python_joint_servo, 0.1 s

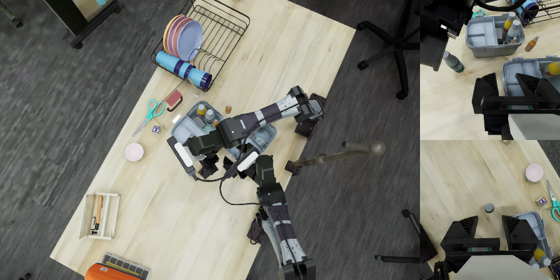R joints 49 123 120 -53 -6 -10, 349 186 177, 28 49 -83, 87 -49 0, 65. L joints -51 48 24 -15 -24 -17, 237 75 122, 77 -29 -57, -37 -93 -2, 56. Camera 239 257 1244, 9 -16 -98, -90 -45 -1
right.servo_j([0.855, 2.149, 2.096, -0.931, -0.110, -0.168])
right.gripper.move(0.065)
left.servo_j([-0.894, 0.836, 0.414, -0.259, -0.421, -0.305])
left.gripper.move(0.056)

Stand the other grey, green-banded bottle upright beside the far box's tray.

right.servo_j([0.858, 2.161, 2.101, -0.934, -0.108, -0.162])
left.servo_j([-0.891, 0.814, 0.403, -0.199, -0.456, -0.295])
